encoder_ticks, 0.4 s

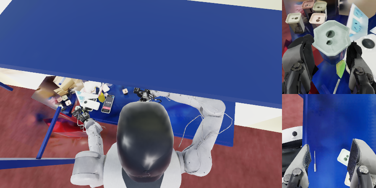R joints 8 -54 -17 -89 8 -26 36, 433 3 211, -2 72 -70, 95 -22 -24, 55. L joints 96 -89 -104 -91 82 25 0, 417 496 87, 75 64 -20, 64 -77 -6, 43. Camera 26 -4 1217, 41 -1 -91, -5 -100 -1
2145,1439,1851,1040,2134,1747,2459,55,3142,1033,869,1007,2984,2334,2043,43

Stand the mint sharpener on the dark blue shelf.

2145,1439,1851,1040,2134,1747,2459,56,3076,1065,810,1151,2934,2306,2113,37
